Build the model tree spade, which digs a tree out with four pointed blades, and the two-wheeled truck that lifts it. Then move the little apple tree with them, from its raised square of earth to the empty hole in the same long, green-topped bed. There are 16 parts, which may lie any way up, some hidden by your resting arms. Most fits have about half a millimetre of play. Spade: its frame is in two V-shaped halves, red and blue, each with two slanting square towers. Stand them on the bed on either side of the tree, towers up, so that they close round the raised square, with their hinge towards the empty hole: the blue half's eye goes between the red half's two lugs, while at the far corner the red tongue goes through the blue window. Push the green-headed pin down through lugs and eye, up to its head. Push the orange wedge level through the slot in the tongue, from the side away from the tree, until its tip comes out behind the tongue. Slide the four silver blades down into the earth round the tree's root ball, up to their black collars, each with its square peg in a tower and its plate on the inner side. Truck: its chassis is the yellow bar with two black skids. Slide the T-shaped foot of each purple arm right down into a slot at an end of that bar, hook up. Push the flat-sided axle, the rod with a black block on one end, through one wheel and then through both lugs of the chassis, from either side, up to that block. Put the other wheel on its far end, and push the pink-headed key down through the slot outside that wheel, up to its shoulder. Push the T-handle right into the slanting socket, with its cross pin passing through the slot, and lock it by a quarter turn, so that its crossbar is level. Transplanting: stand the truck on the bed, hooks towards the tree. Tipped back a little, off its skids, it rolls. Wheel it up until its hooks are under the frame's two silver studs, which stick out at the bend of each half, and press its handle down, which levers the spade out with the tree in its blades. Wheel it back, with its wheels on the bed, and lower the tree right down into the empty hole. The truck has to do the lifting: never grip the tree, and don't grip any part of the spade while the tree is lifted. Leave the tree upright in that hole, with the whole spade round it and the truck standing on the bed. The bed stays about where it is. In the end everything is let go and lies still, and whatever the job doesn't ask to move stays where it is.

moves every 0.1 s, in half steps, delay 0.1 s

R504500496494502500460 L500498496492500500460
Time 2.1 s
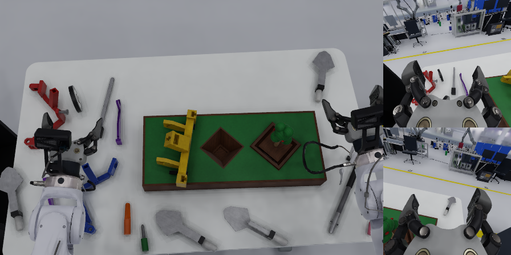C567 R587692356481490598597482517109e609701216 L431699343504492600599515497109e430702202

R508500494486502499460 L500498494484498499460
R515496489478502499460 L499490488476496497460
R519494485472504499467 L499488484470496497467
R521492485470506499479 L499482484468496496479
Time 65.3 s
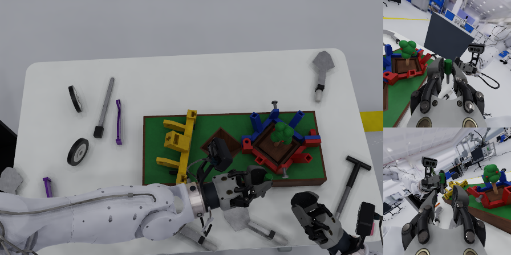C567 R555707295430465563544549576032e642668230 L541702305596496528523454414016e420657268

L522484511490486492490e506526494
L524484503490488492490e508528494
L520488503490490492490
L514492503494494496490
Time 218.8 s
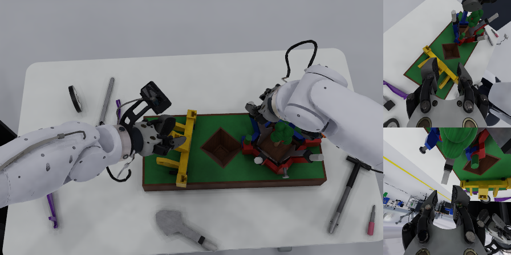C567 R538708352478589540451525417030e615655278 L490707333573556540560477423041e416613265

R498490492519470487500e518478495 L508516464478472501500
R498488492517468489500e518476495 L508516466480472501500
R500490492515468487500 L508518464478472501500
R498488494515468487500 L508518462478472503500
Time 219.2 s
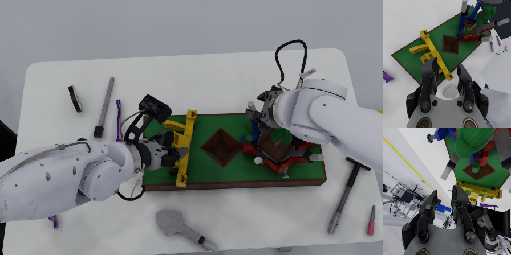C567 R537705350475586546474539412030e619652277 L491712327562564545575468443041e414612263

R496486492517470489500 L508516464480474503500
R496484492520470493500 L508516464478474501500
R495482488522470493500 L508518464478472501500e494514502
R497480488522472493500 L510520464478472503500e494520504
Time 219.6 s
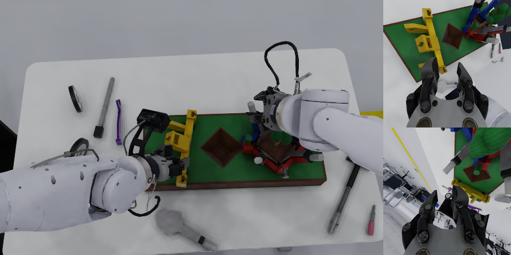C567 R536702349470581551498553415030e622650275 L491716320550573547586462466041e414612263

R493476486520470493500 L510520464478472501500
R493476484520470491500 L510518466480472501500
R491472484519470489500 L508520464480472501500
R491472482517470485500 L510518464478474501500
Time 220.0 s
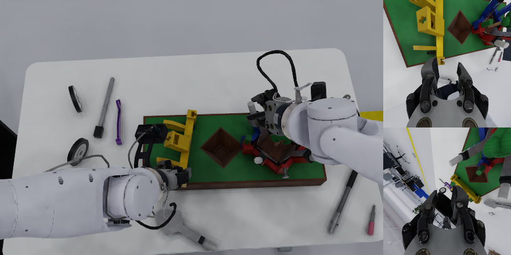C567 R533696346463575555519564426030e626648272 L491720313538581544592461493041e414616264

R491468486517470485500 L508520464478472503500
R489470483517468487500 L510518466480472503500
R493468486517470487500 L512520465478474501500
R493468484517470487500e512462495 L510520466478472501500e503534512
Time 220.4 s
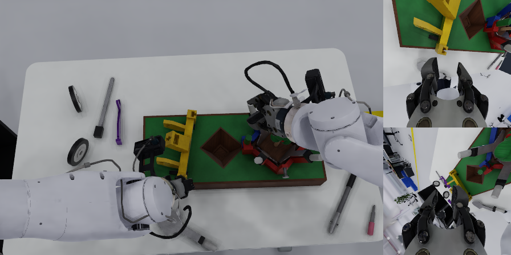C567 R531690342458572555542569442030e628644271 L492724306527589538591464519041e416620267

R493468486519470487500e512460493 L506520468480472503500e505534512
R497470486521470485500 L508518468480472501500
R495470486521472485500 L507518470480472501500
R495470486519472485500 L505520470480470503500
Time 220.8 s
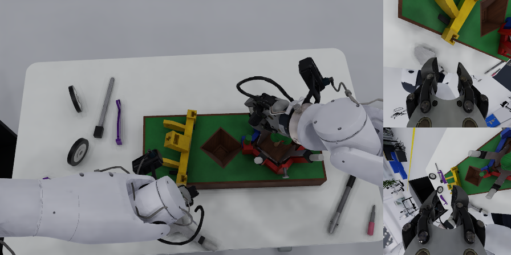C567 R529683339453569555560571463030e630637270 L493728299518594528585470543041e418625269

R493472486517472485500e504456494 L506520468478470503500
R495472488517472483500e502450496 L508520468478472503500
R497472488517470483500 L505520472480472503500
R497472488515468485500 L505520472480472503500
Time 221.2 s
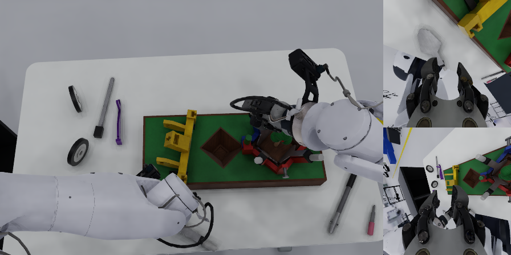C567 R527677336449568553574566487030e631630269 L494732292511598515574482565041e421628272

R497476488513468487500 L505520472480470503500
R496476490513468489500e500458492 L505520470480470503500
R496478492513468489500e500460490 L503524472482474501500
R498478494515468489500 L503530476484476501500
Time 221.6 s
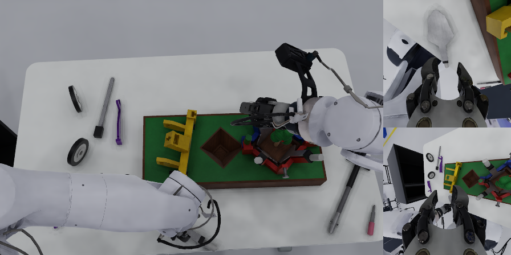C567 R525672332442568545580559512030e631624267 L495736285507600502558494581041e425631275

R496480492516466491500 L503534486490486502500
R498484492514468491500 L502536492496494502500
R498484494514470491500 L502522496
R496482494517468489500 L500508498
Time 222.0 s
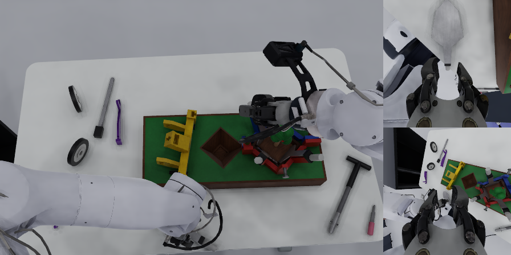C567 R524668330436567537577551539030e631619266 L496742282506600496551500586041e427635276

R496484492517468487500
R496486494517470487500
R496486492517470485500
R496486492515472481500
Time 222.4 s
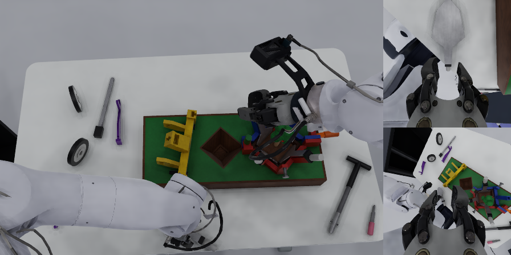C567 R522664327435570529567536564030e629615267 L496743282506600496550500586041e427636276

R496486494515472481500
R496486494515472481500
R498486494513472479500
R496486494513472477500
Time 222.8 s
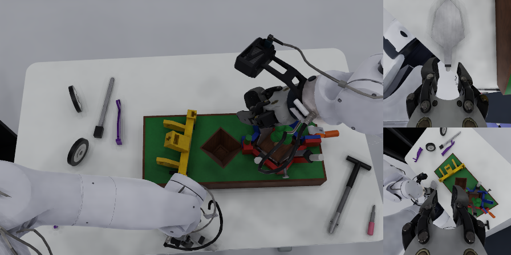C567 R521662325439575524558522579030e626611268 L496743282506600496550500586041e427636276

R496486496513474477500
R496486496511472477500
R498488498511470480500
R498490498513468485500
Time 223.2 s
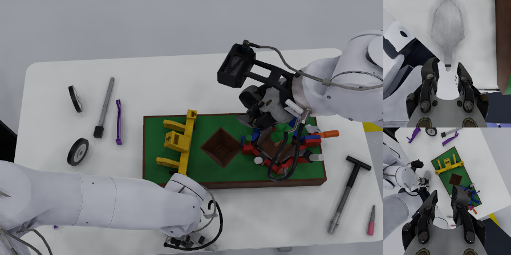C567 R521659324447583518541506591030e620606271 L496743282506600496550500586041e427636276

R500492498511468486500
R498492498511466488500
R498492500511466488500
R500492500509468486500
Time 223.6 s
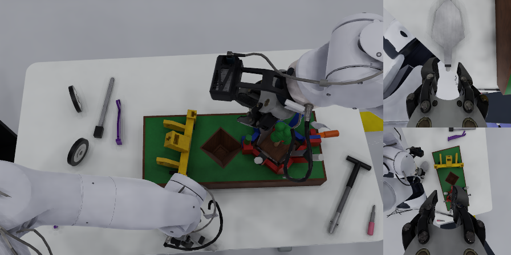C567 R520657322451587512517495599030e616603272 L496743282506600496550500586041e427636276

R500492500511468484500
R498492500515468485500
R496490498515470485500
R498490498515470485500
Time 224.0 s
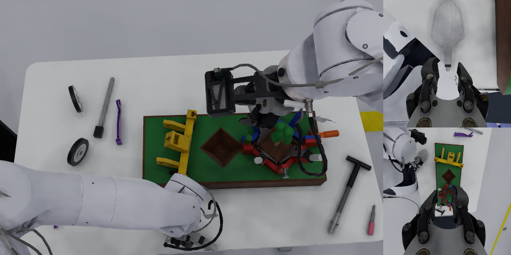C567 R520656322459591509491487599030e611601274 L496743282506600496550500586041e427636276

R498490498517470485500
R498490498517470485500
R498490498517472483500
R498490498519474483500
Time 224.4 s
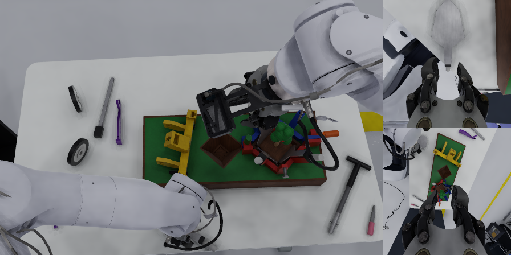C567 R520654321467594511467478592030e608599275 L496743282506600496550500586041e427636276

R498488498523474483500
R498488496523474483500
R496490494519478485500
R498494496517482487500
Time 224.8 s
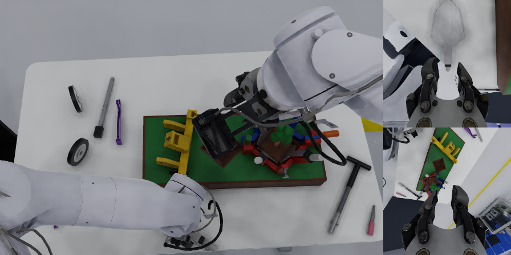C567 R519652320476595520448470580030e605597274 L496743282506600496550500586041e427636276

R500498498508490492500
hold
hold
hold
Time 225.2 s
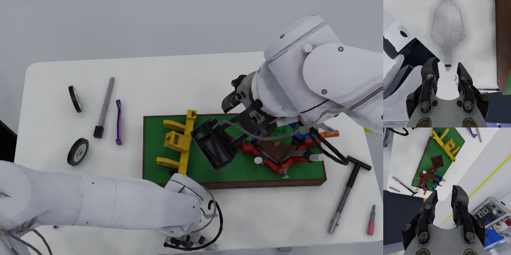C567 R519651320478595523442468575030e604596274 L496743282506600496550500586041e427636276

hold
L500506500
L502512500
L500512498
L502512496
L502514498
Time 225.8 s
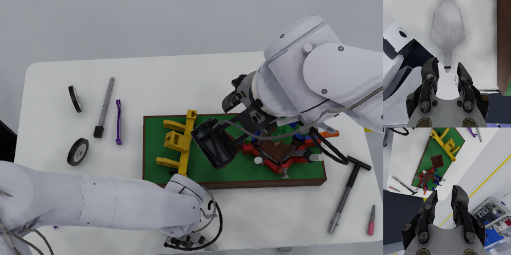C567 R519651320479595524442468575030e604596274 L496745282506600497550500587041e428637276

L502514496
L500514498
L502514498
L502512498
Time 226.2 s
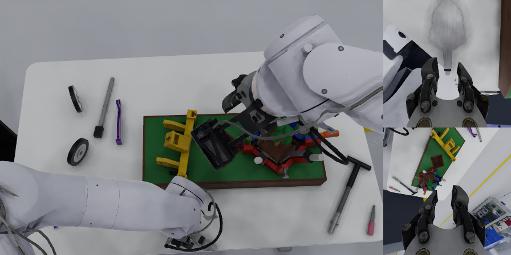C567 R519651320479595524442468575030e604596274 L496747282506600497550500587041e428639276

L502512496
L500514498
L500512498
L502512498
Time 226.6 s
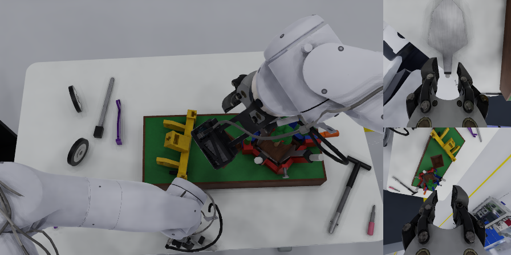C567 R519651320479595524442468575030e604596274 L496750282506600497550500587041e429641277

L502514498
L500512496
L500512498
L502514498
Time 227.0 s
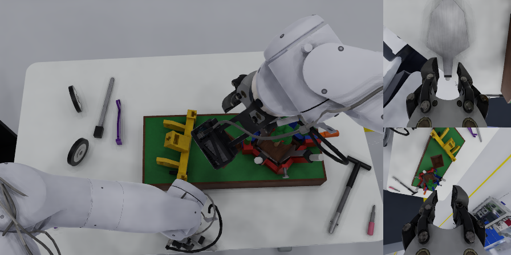C567 R519651320479595524442468575030e604596274 L496752282506600497550500587041e430642277

L502514498
L502508496e498512498
L502502498e496508498
hold
